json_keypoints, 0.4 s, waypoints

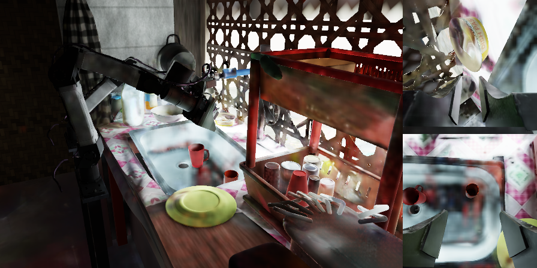R 395 -310 185, 86 -2 -51, -2 -100 0, 87. L 628 86 78, 80 5 -59, -59 -2 -81, 28. Camera -86 -1213 550, 42 83 -37, 89 -45 0
{"right": {"points": [291.5, -308.5, 246.0, 395.7, -256.9, 184.9, 393.5, -363.9, 184.6]}, "left": {"points": [531.2, 79.7, 149.2, 613.5, 85.7, 58.7, 641.9, 86.9, 97.4]}}

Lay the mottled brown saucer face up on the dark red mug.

{"right": {"points": [291.4, -308.4, 245.9, 395.7, -256.9, 184.9, 393.5, -363.9, 184.7]}, "left": {"points": [549.1, 85.2, 113.8, 631.5, 90.9, 23.7, 659.5, 92.2, 61.7]}}
